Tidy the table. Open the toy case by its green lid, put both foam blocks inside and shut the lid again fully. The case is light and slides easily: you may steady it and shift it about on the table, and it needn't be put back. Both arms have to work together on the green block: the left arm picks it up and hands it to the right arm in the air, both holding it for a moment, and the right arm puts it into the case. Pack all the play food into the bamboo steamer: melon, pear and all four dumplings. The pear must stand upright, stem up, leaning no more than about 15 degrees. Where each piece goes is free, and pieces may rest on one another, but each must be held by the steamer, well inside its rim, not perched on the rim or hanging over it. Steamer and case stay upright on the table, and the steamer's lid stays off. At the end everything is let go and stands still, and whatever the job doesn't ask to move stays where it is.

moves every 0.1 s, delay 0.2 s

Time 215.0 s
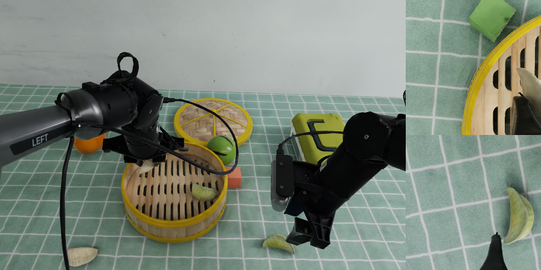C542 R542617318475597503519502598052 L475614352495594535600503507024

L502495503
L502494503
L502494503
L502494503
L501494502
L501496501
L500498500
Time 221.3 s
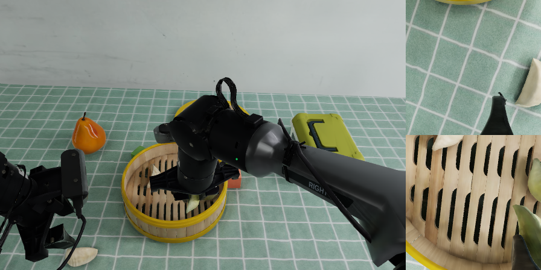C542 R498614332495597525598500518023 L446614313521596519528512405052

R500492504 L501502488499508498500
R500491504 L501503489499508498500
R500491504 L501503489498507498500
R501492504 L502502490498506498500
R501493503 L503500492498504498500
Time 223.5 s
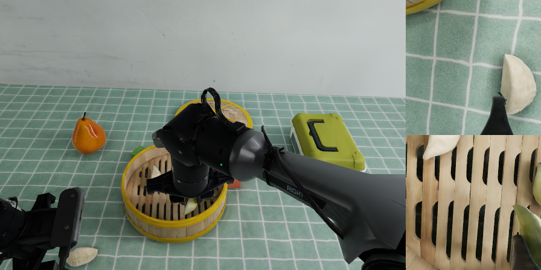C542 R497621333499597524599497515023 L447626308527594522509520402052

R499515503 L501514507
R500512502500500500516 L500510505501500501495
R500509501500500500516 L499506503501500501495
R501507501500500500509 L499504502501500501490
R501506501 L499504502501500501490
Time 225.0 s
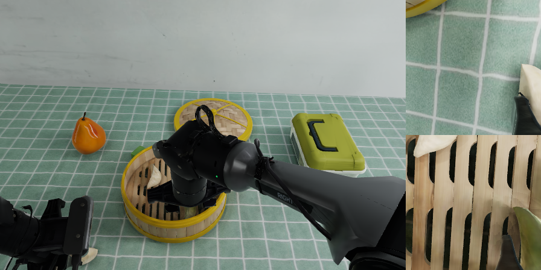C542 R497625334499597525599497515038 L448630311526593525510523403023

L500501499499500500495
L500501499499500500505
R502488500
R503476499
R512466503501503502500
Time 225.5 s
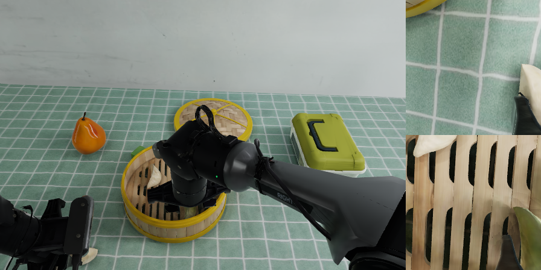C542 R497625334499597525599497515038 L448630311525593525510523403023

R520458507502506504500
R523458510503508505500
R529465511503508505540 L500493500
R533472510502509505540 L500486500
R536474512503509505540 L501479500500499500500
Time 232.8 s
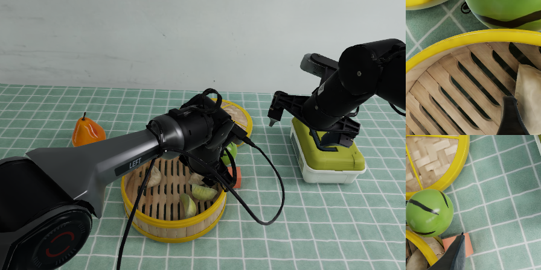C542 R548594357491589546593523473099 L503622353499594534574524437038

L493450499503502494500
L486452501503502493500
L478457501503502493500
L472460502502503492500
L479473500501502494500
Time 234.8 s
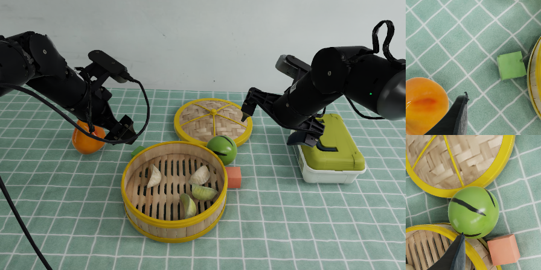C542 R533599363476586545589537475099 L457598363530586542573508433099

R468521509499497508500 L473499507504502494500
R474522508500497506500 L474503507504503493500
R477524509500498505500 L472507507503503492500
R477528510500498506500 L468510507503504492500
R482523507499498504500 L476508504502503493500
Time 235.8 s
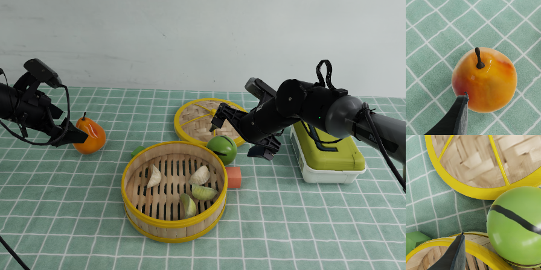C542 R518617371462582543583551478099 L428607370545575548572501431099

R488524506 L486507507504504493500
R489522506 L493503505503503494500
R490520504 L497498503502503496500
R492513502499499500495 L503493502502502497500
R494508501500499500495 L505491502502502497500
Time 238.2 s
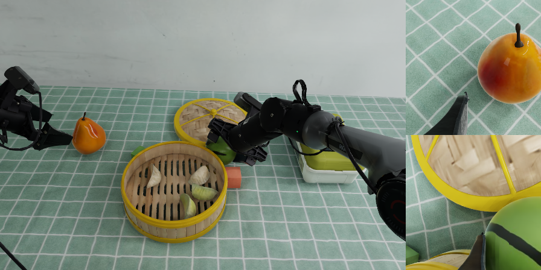C542 R514624373462582542583550477071 L423609373552570549570498428099

R495442500502507500500
R497454500503506500500
R494458497502506500500
R491458495502507500500
R488453493502509500500
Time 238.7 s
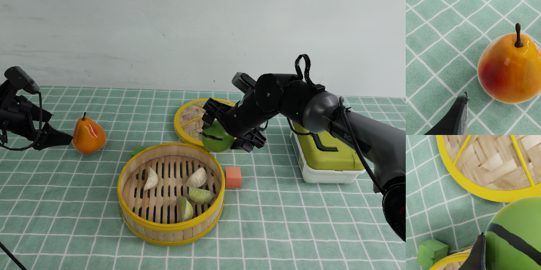C542 R511610372466583544581550470071 L423609373552570549570498428099

R491460496503507500500
R486468492503507500500
R479475488502508500500
R473477484502510500500
R480482489502507500500
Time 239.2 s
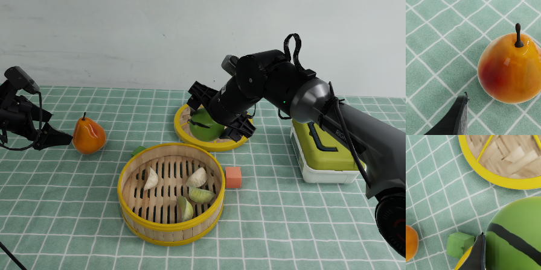C542 R502599367471583548578549463071 L423609373552570549570498428099

R482497490502507500500
R485508493501507499500
R485512494501508499500
R485511495501507499500
R488507496502505500500
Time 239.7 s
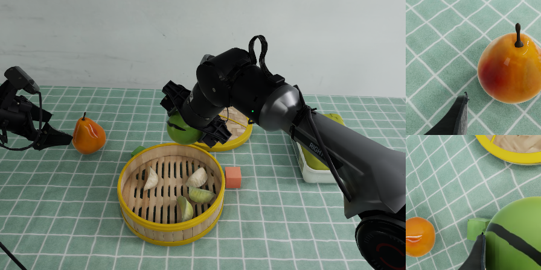C542 R493599362475583551575549456071 L423609373552570549570498428099

R493505500503505500500
R497503503503504501500
R499504504503503500500
R499505504502503500500
R499505504502503500500
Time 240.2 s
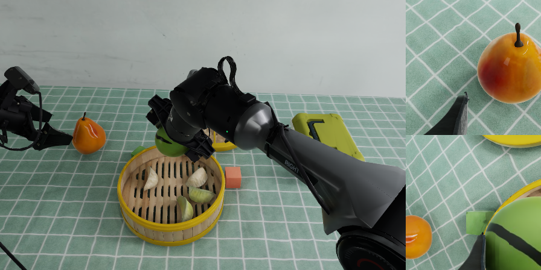C542 R488603359479583552573549453071 L423609373552570548570498428099

R498505504502502500500
R498504504
R500501504
R501499505
R502497505
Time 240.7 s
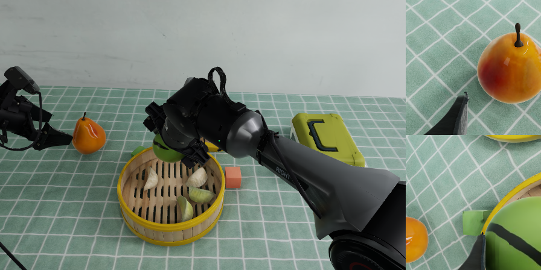C542 R487607359480583552572548451071 L423609373552570548570498428099

R502496505
R502496505
R502496505
R502496505
R502497504
R501498502
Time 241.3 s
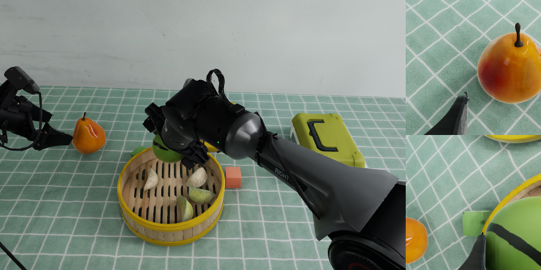C542 R487607359480582553573549452071 L423609373552570548570498428099

R501498502
R500498501
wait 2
R498506498500501501500 L505507505
R495514496 L510515509
R495523497501501501500 L515524515501500500500
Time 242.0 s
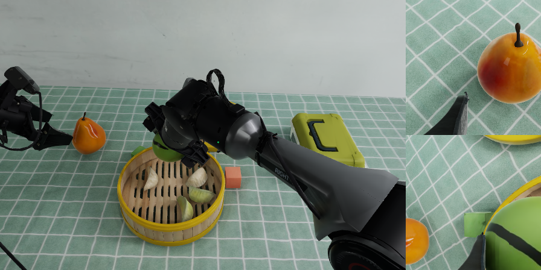C542 R487607360480582554572550452071 L424610373553570548569497428099

R496528499 L519528519
R496524500 L519528521
R497520500 L517527520
R498516499 L514522518
R499514499 L511516518503499501500
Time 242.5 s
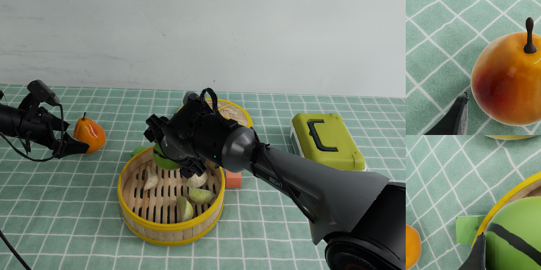C542 R486615360480581556571551452071 L431623378554571546569495428099

R499511499 L507508516503499501500
R499508499 L505504515504499501500
R500506498499500499517 L503499512503499501495
R500505498499500499517 L501497510503499502495
R500504498499500499510 L500495508503499502490
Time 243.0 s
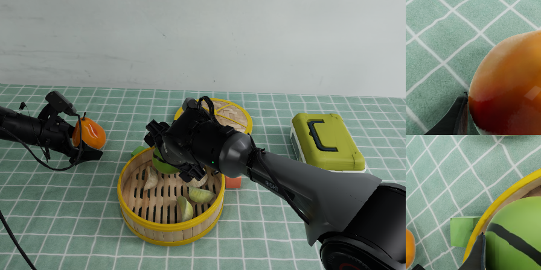C542 R486617360480581556571551452082 L434628380554570547569495428096

R500504498 L500495507503499502490
R500504498 L499495506503499502490
R500503498 L500495506503499501490
R500502499 L500495505502500501490
L500495504502500501490
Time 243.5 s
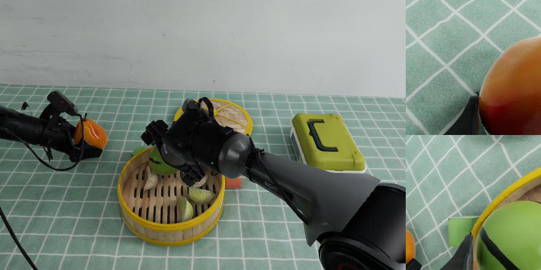C542 R486618360480581555571551452088 L434628382553570548570497428079

L500497502501500500490
L500499501500500500490
L500499500500500500495
L500499500500500500495
L500500500500500500495
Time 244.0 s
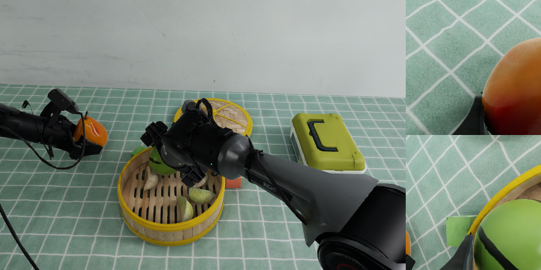C542 R486618360480581555571550451088 L434627382552570549570498428076

L500500500500500500505
R501488498
R502477496
R506464495500501501500 L501489499
R510452494500503502500 L501478498
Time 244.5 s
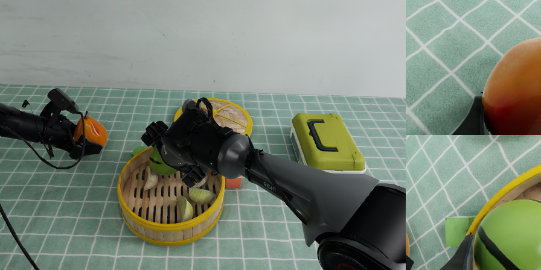C542 R487616359482582554572549450088 L434627382552570549570498428076

R523458496499506503500 L508470492
R534469498497510504500 L515466485
R542481499496512504500 L520468479499500500500
R534492501496510503500 L516482482
R535497501496510503495 L517488479
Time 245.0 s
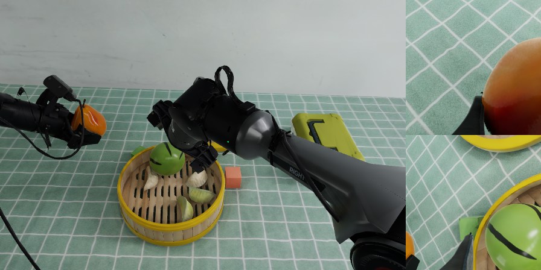C542 R496603358484583554566550443088 L438614380552569551570500429076

R538497500496510504495 L520490475
R544497501496512505491 L525488471
R532495503498509505493 L519491479
R531495503499509505500 L519492479499498500500
R534495502498510505500 L521493476
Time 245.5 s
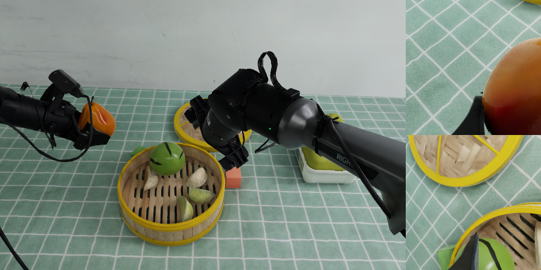C542 R510603357490585551557547432077 L446609371553569549569499428076

R541496502497512506500 L525492472499497500500
R532496503498510505500 L520493479
R532497502499510505500 L520494479
R535498502498510505500 L522495476
R541498502497512505500 L526494471499497499500
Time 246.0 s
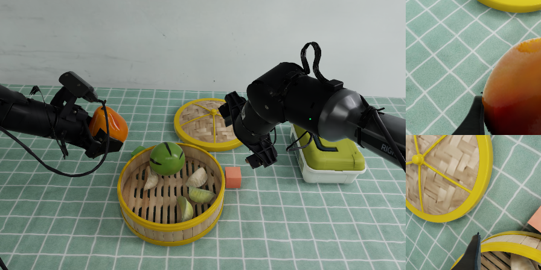C542 R523602357493587549546546424077 L455605362551570550570500429076

R531497502499509504500 L520496478499497499500
R532498501499509504500 L520498478499497499500
R536500500498510505500 L522499476499497499500
R542500501497512506500 L526499471499497499500
R532499502498509504500 L519500478
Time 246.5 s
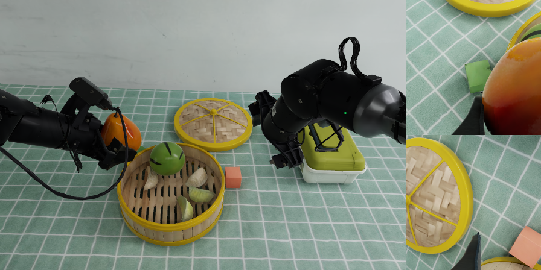C542 R538603357496589546533544417077 L464602352550570551571500430076

R532500502499509504500 L518504479
R536501500498510504500 L521507477
R542502499497511504500 L525510473499497500500
R532501500498509503500 L518507480
R530503499498508503500 L510509487499497500500
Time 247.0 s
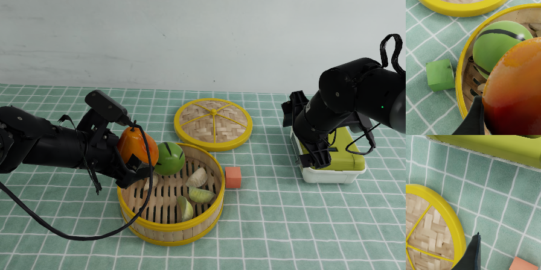C542 R554603358499590543517542411077 L476603340550570551572500430076

R530505498497508503500 L506510491
R531505498497508503500 L504512493
R528504498497508503500 L505511493
R523504497498506502500 L503509494
R514503497498504502500 L501507495
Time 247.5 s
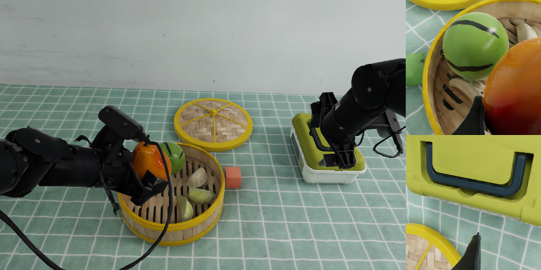C542 R565605358500592540506540408077 L479605337549570552573499432076

R511504497498503501500 L499506497
R510505497499503501500 L498504497
R511505498499504502500 L498504498
R511506498499504502500 L498504497
R510505499499504502500 L498504497
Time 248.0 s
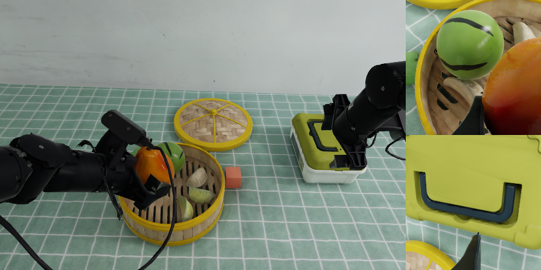C542 R569606357501592538502538408077 L479606337549569552573499432076

R510506499499503502500 L498503498
R509506499499503501500
R506506499
R504506499
R503506499
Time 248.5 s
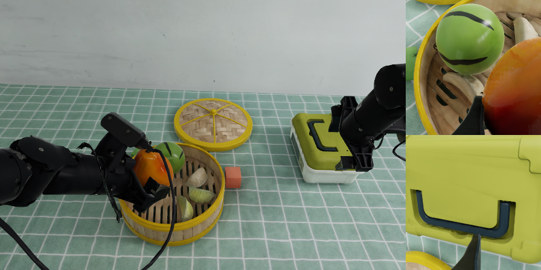C542 R572606357501593537499538407077 L479607336549570552574499432076

R503505499
R503505499
R503505499
R502504500
R501502501
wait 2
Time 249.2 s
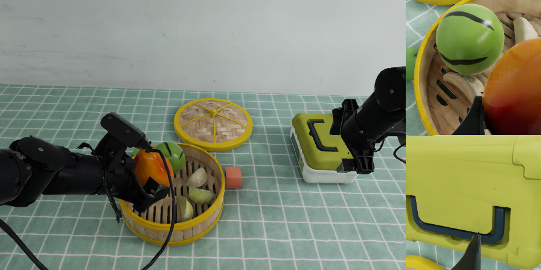C542 R573608357501593537498537407077 L479607336549570552574499432076

hold
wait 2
R499509500 L502509501
R499517500 L504517502
R498525501500500501500 L505526504
R498527501 L506532504
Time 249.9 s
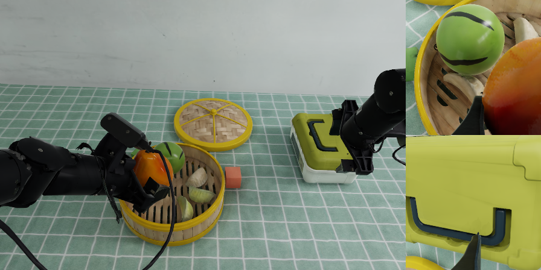C542 R573610357501593537497537407077 L479608336549569553574500432076

R499524501 L505527503
R499521500 L504521502
R500514490 L504516501
R500514478 L504514501
R501514466497500500500 L504511500
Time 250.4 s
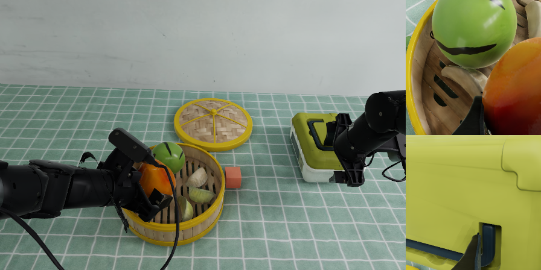C542 R572617357500591542497542409077 L480617338547570554575501433076

R501512458495500499500 L503507499
R500511455494500499500 L503505498
R500509456494500499500 L503505498
R500510454494499499500 L503505498
R500510454494499498500 L503505498
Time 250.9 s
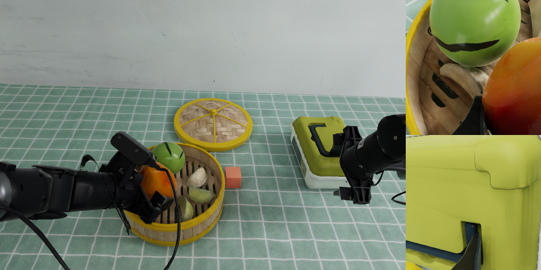C542 R573617345499590544495544410077 L480619339547570554574501433076

R500510454494499498500 L503503498
R500511453494499498500 L502502499
R500505459494499498500 L502501499
R500500466494499498500
R501487480494499499500
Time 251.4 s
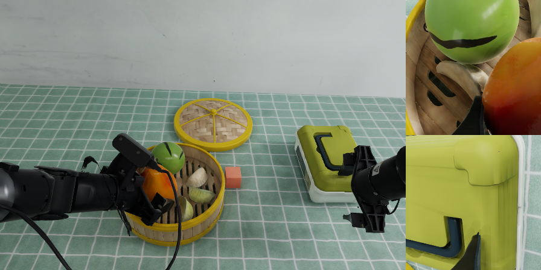C542 R572617332500590543495543410077 L480620338547571553574501433076

R501474494496498499500
R510468508502493505495
R520468517507488510495
R528476521510484514490
R529481523511482515490
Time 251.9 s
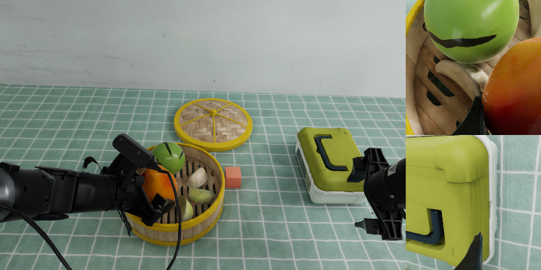C542 R576611330494592540497540408073 L480620338547571553574501433076

R529487525511482515490
R527492524511482515490
R517494516508486511490
R513495514508487509490
R512496513507488509490
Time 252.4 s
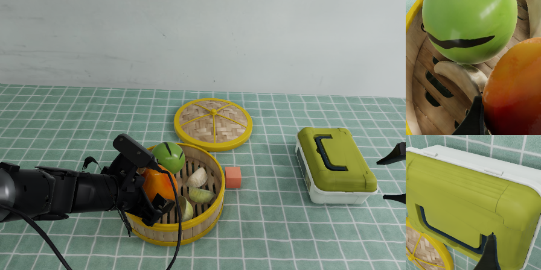C542 R591607340466580549504554416052 L481620338548570553574500433076

R512497513507489508490
R511497511506490507490
R507497509505491506490
R504497507505492506490
R503498506504493505490
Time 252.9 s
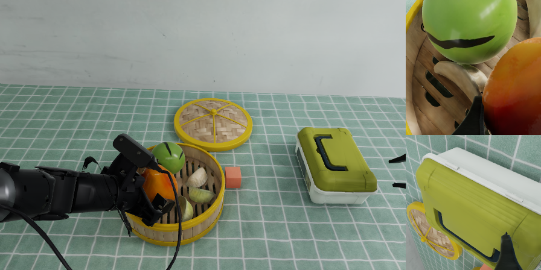C542 R596608344454573550506559420035 L481620338548570553574500433076

R503497505504494504490
R503497505504494504490
R503497506504494504490
R501496505504495504490
R499495503503496502492
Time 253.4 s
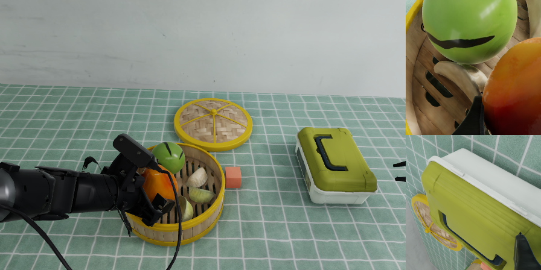C542 R600610346447568550507563422014 L481620338548570553574500433076

R497494501502497501494
R497493501502497501495
R497494501502497501500
R497494501502497501500
R497495501
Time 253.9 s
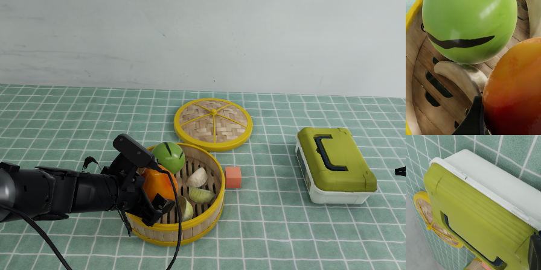C542 R600610346446567550507564423000 L481620338548570553574500433076

R498497500
hold
hold
hold
hold
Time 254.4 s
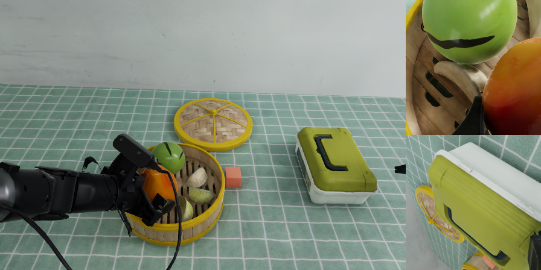C542 R599609346444566550508565424000 L481620338548570553574500433076

R501498511500502500500 L500500500500500500518
R501496522500504499500 L500500500500500500518
R500499533499506500500 L500500500500500500510
R499504541499508499500
R500508542499508499500
R500516540499509499500 L499490499
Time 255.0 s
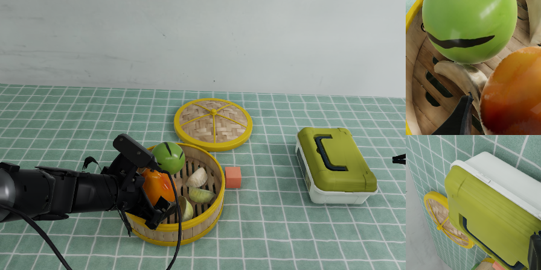C542 R599608357447566553504565424000 L481620338548570553574500433094

R499523537499509499500 L497480497
R499522529500508499500 L497479497
R495523518500505499500 L496469496502503503500
R492523510500503499500 L495460497503503503500
R493518505 L494465498503502503500
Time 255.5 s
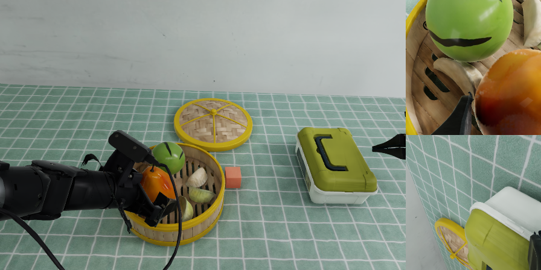C542 R599616368451567556499564423000 L481615336549570552576495435094

R488513502 L497464499500500502500
R484508501500500499500 L499461500497498500500
R486505501 L499467501497497500500
R481503501500496499500 L509472503495495498500
R476501502500493499500 L521475505493493497500
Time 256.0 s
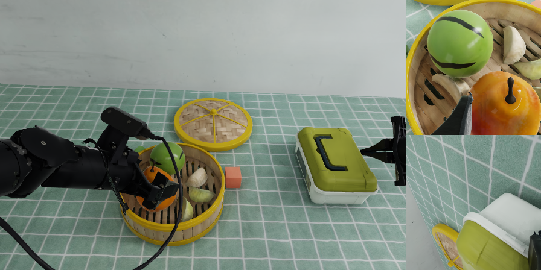C542 R594621369451567556499564423000 L482600335551571548578486438094

R479501501500493499500 L518480506495494498500
R474501501500491499500 L521488508493492497495
R471502500499488499500 L527494509492492497495
R475502499499489499500 L523495509494493498490
R474502498499489499500 L525496510493492497490
